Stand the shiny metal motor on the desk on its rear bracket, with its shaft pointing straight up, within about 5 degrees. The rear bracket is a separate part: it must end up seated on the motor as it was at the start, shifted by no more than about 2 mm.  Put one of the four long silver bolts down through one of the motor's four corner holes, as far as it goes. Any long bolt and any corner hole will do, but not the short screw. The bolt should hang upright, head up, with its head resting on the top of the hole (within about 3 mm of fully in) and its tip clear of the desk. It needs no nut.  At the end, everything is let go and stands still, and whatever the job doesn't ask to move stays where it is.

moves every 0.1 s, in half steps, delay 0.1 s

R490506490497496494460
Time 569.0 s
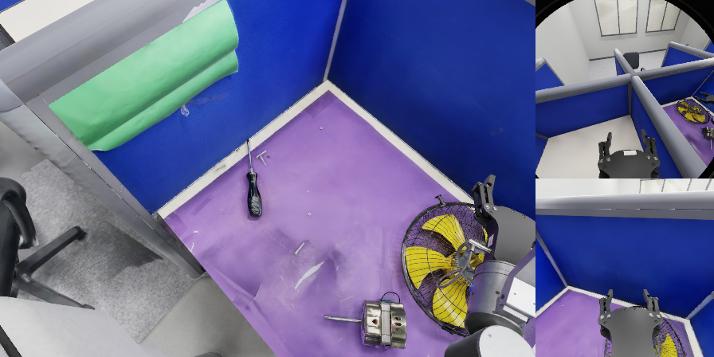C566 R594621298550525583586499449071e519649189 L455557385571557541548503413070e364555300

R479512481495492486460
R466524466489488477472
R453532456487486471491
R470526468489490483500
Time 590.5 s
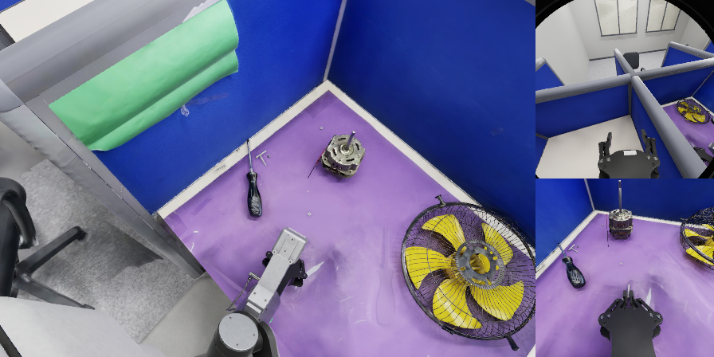C566 R517685290542564565584500446006e509649169 L455557385571557541548503413070e364555300

R503494503
R503494503
R503494503
R503494503
R501494501
R501496501
hold
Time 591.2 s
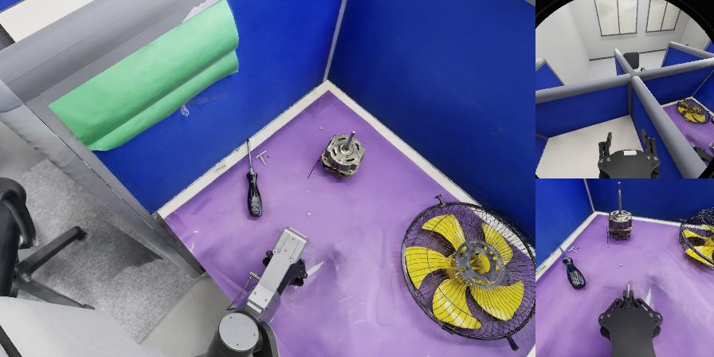C566 R518684290542563565584500445006e509649169 L455557385571557541548503413070e364555300

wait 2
R500480503497494500495
R500462503494488500495
R522454523493480496495
R541460541490474493495
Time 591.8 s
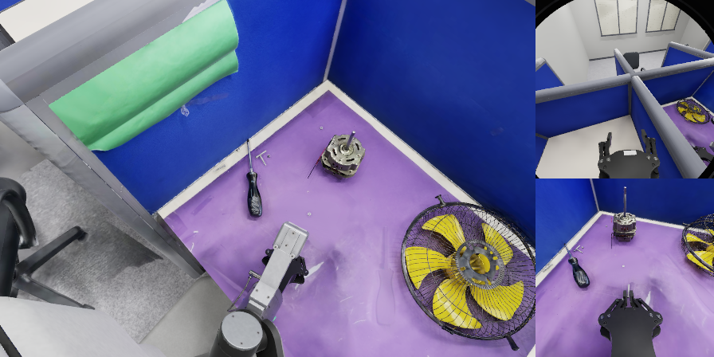C566 R517680291537566565587498452006e511649171 L455557385571557541548503413070e364555300

R540470534495484494495
R541474535496482493495
R541482544489470491495
R546482537493482490495
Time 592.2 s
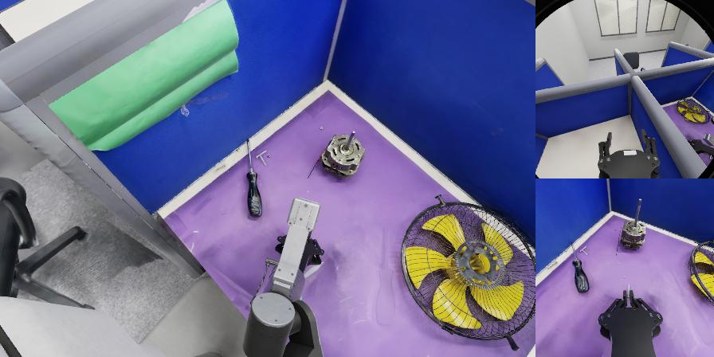C566 R523676298527570566595493468006e521648178 L455557385571557541548503413070e364555300

R547478538496482490495
R542482545490470490495e600456546
R546482534495480489495e588456538
R548478537496480487495
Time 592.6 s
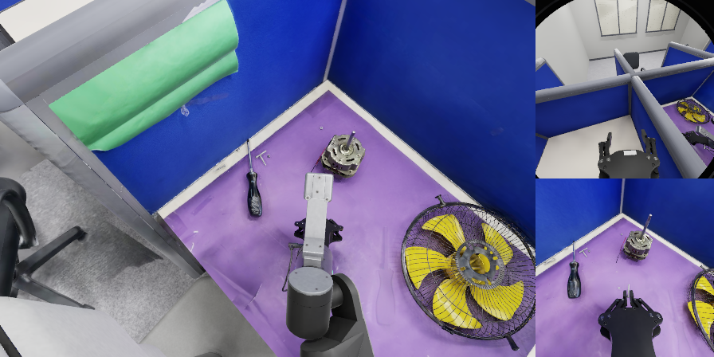C566 R530672306520572567598487485006e536642186 L455557385571557541548503413070e364555300

R542484545492470488495
R547482535495480489495
R550480536495478489495e574426532
R543482542493470490495e579408538
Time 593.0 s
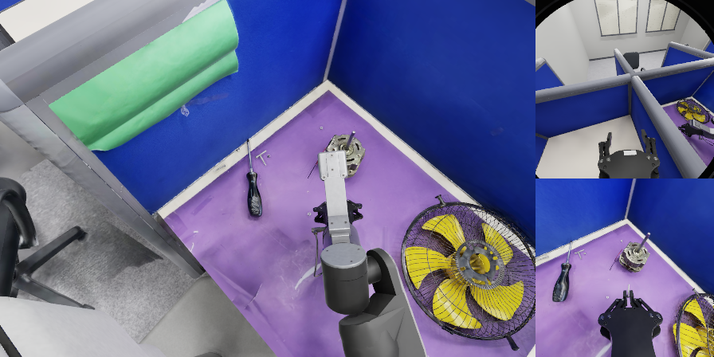C566 R536670314512574567598481503006e550631193 L455557385571557541548503413070e364555300

R554478534496480487495
R547480530498480486495
R534488528498474486495
R536488524498480486495
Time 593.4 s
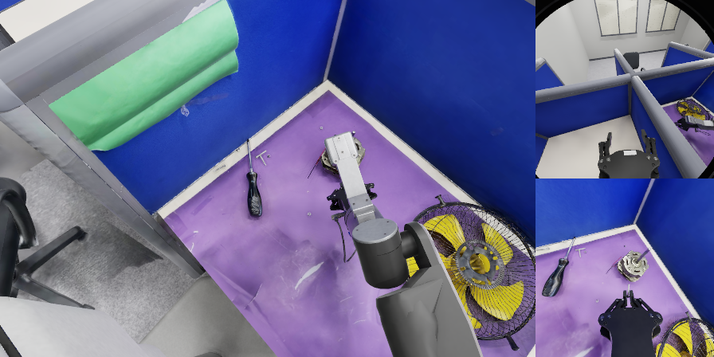C566 R543667321504575566594475523006e561617199 L455557385571557541548503413070e364555300

R529490516498478483495
R524492516498472477495
R520496509499484484495
R513498502498476477495
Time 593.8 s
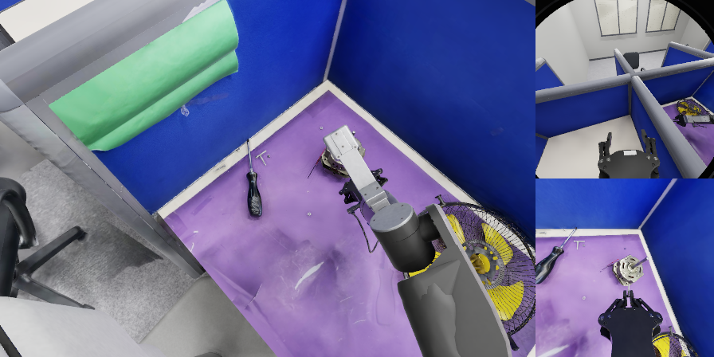C566 R547665324502575566585465538006e565608203 L455557385571557541548503413070e364555300

R504502496498458463495
R509500497499446452495
R509500497497442448495
R509498497497442445495
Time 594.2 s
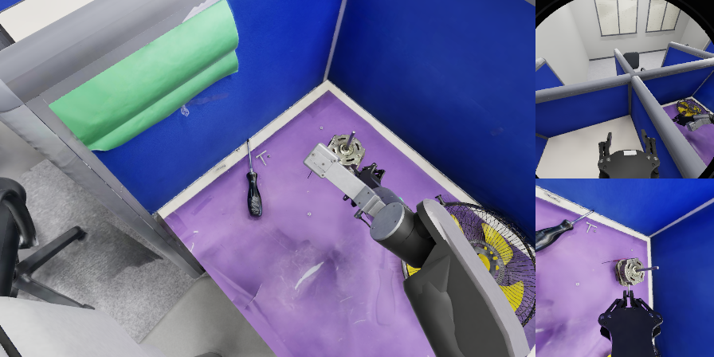C566 R547665325501575566556445562006e568599205 L455557385571557541548503413070e364555300

R509498497497440445495
R503500497497440448495
R504500499497440448495
R504500499497440448495
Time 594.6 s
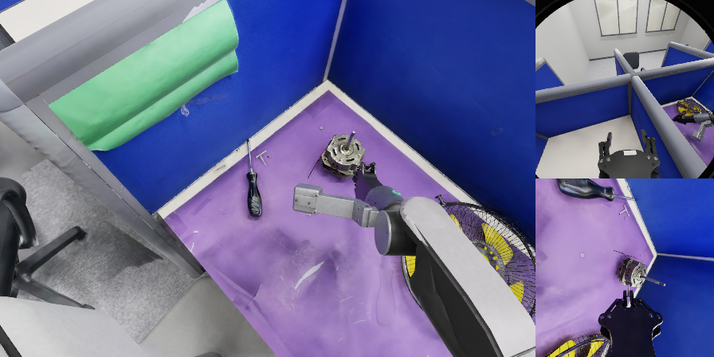C566 R547665324501575566492434575006e569587209 L455557385571557541548503413070e364555300

R507498499499442446495
R507500499497442445495
R503500500497440448495e497472514
R503498500497440448495e495476513
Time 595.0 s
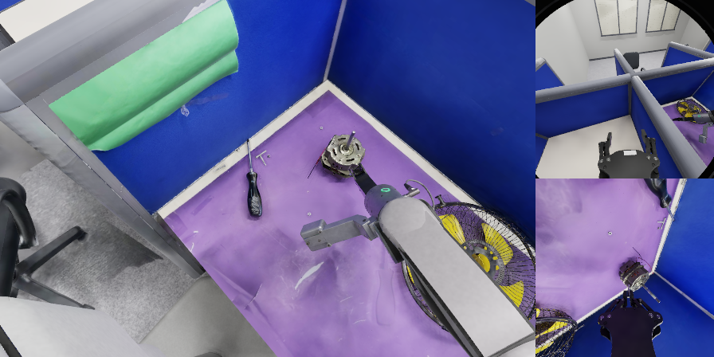C566 R548665324501575566443447562006e569580212 L455557385571557541548503413070e364555300

R504500499497442448495
R501500499497442448495
R503500500497440448495
R501500499499444452495
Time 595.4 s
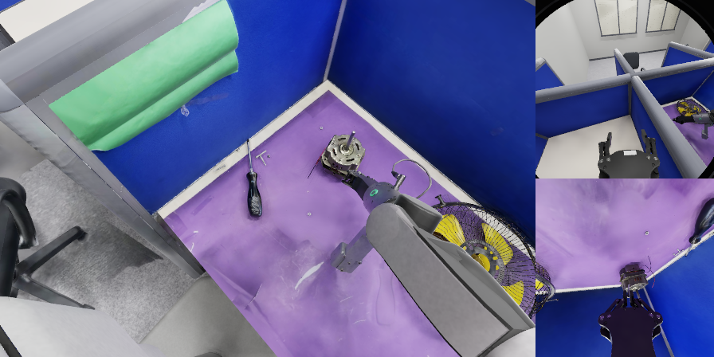C566 R548665325501576565407478528006e567574215 L455557385571557541548503413070e364555300

R504500499500452456495
R503504503498462466495
R501506507498470474495
R502506511499486484495e498514507
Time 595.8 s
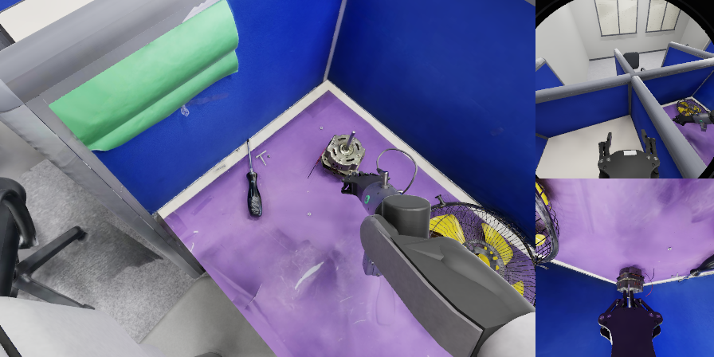C566 R547665325501575566400505495006e565569219 L455557385571557541548503413070e364555300

R502508511e503524503
R500508511
R503508509
R500506508
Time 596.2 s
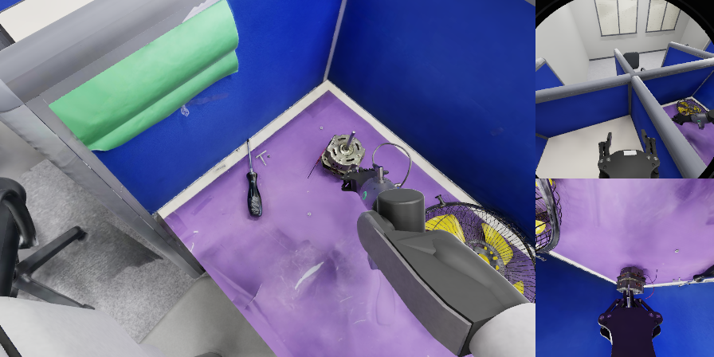C566 R548666328502575566401510492006e565571220 L455557385571557541548503413070e364555300

R500506506
R500504503
hold
hold
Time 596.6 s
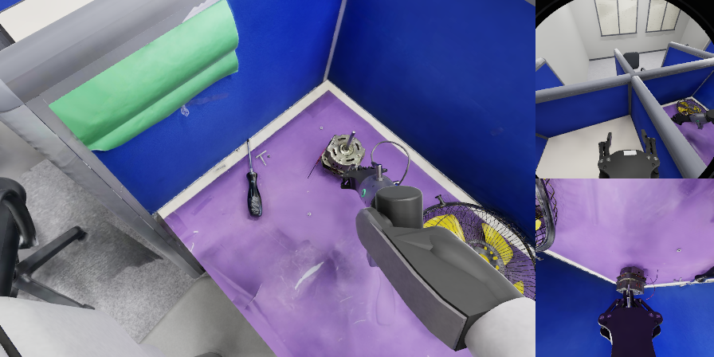C566 R548667329502576566401510492006e564572222 L455557385571557541548503413070e364555300

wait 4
R498502507
R498504513
R497504514
R500506508
R500510503
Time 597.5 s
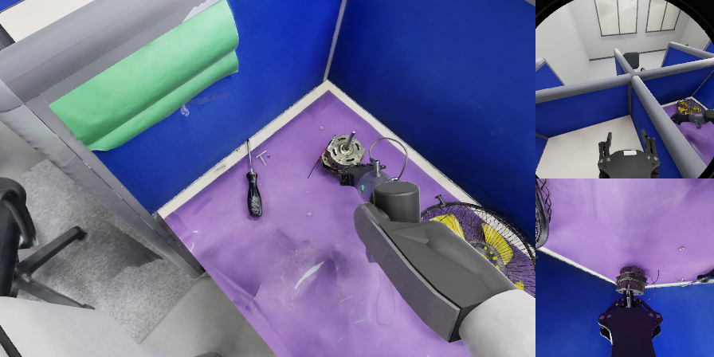C566 R547668331502576566401510491006e563573223 L455557385571557541548503413070e364555300

R500510500
R499510499
R501508499
R501506499
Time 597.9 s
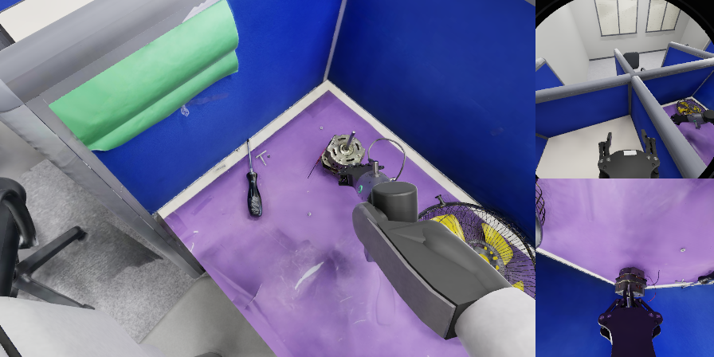C566 R547669331502576566401510492006e563574224 L455557385571557541548503413070e364555300

hold
Re503508494
Re503508494
R504500499
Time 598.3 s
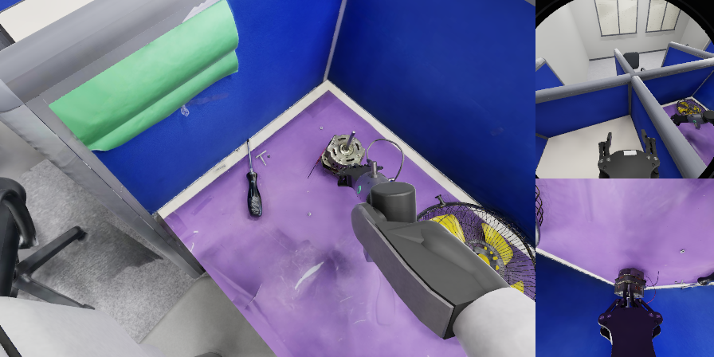C566 R547670331502576565401510491006e563574224 L455557385571557541548503413070e364555300

R506500497
R506500497
hold
hold
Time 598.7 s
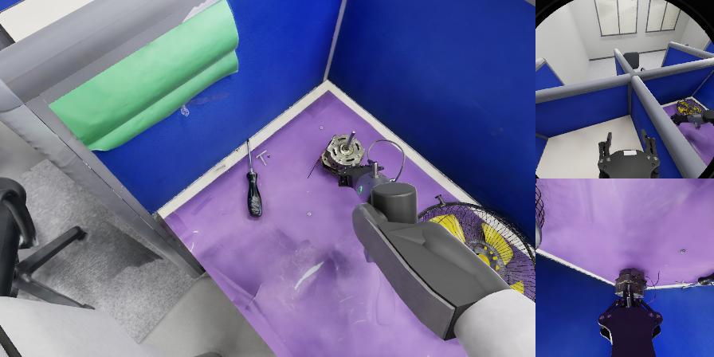C566 R547670331502576565401510491006e563575223 L455557385571557541548503413070e364555300

hold
R501502499
R501504499
R501506499
R501506499
R501506499
R501504499
R500504500
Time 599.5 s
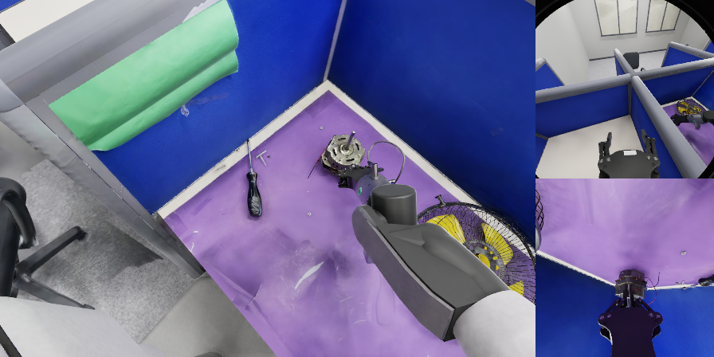C566 R547671331502576566401510492006e563575223 L455557385571557541548503413070e364555300

R501504501
R500504500
R497504500
R497504500
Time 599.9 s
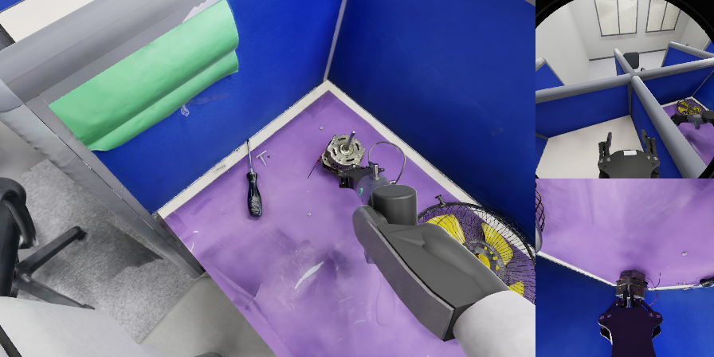C566 R548671331502575566401510492006e563576223 L455557385571557541548503413070e364555300

R497504500
R499504499
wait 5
R497502500
R494502500
R494502500
R494502500
R494502500
R494502500
R496502498
R496502498
R496502498
R496502498
R496502498
R496502498
R496502498
R494502497
R494502497
R494502497
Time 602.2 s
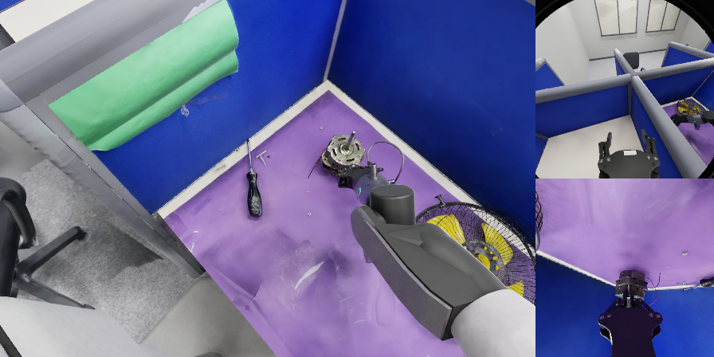C566 R548671331503575566401511492006e563576224 L455557385571557541548503413070e364555300

R496502496
R496502498
R496502498
hold
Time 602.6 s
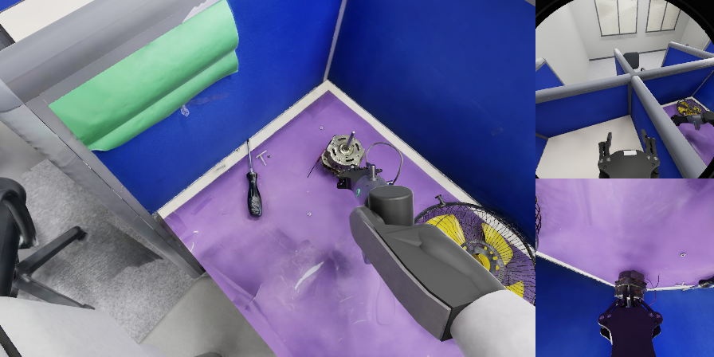C566 R547671331503576565401510492006e563576224 L455557385571557541548503413070e364555300

hold
R500502500
R500506500
R500512500
R500514500
R500512500
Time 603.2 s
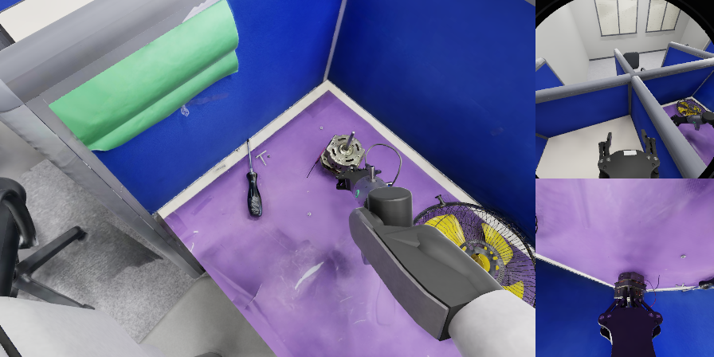C566 R547673331502576565401510492006e563577224 L455557385571557541548503413070e364555300

R501508501
R501504501
hold
hold
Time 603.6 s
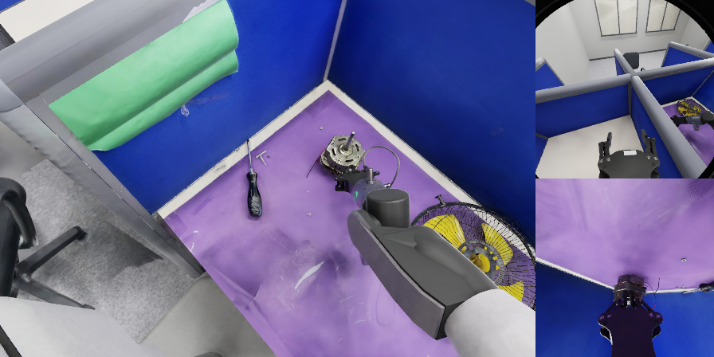C566 R547675331502576565401510492006e563578224 L455557385571557541548503413070e364555300

hold
R503498500500500500514
R501496499500500500507
R501496499
R504496499
R509490492
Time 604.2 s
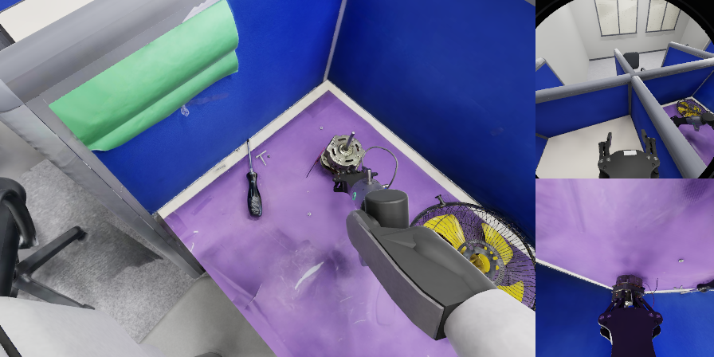C566 R546675330501576565401509491013e563577224 L455557385571557541548503413070e364555300

R510486488
R511478476
R511474465
R512474466
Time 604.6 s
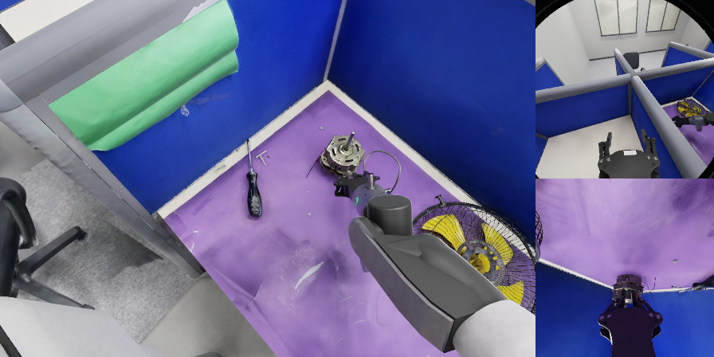C566 R546673326501576565401509491013e565575221 L455557385571557541548503413070e364555300

R512474472
R510482485
R509490495e506504486
R507496502e503506492
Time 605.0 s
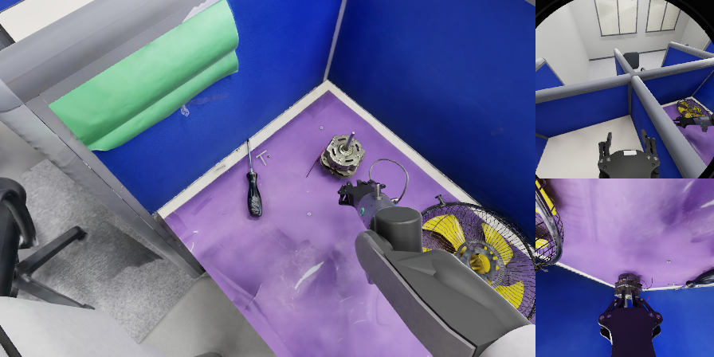C566 R547669321501576565401510491013e567573216 L455557385571557541548503413070e364555300

R504496502
R506496503
R506496503
R506496503
